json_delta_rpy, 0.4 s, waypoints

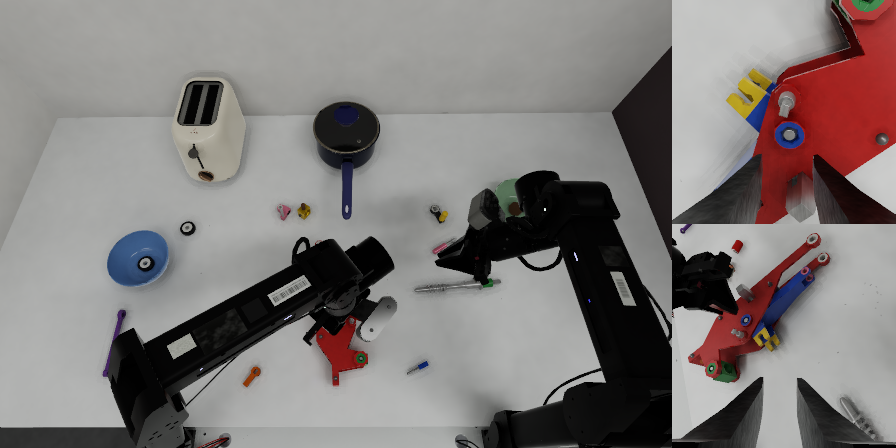R 293 -182 185, -2 76 -65, 79 -39 -48, 19. L 228 -4 97, 4 -6 -100, -76 65 -7, 25. Camera 56 -1 805, 44 1 -90, 0 -100 -1

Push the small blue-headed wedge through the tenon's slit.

{"right": {"position": {"x": -13.9, "y": -58.7, "z": -19.8}, "rotation": {"roll": -26.9, "pitch": -7.7, "yaw": -27.5}, "grip": 0.21}, "left": {"position": {"x": -29.8, "y": -33.3, "z": 19.2}, "rotation": {"roll": -30.9, "pitch": -4.0, "yaw": 19.5}, "grip": 0.27}}
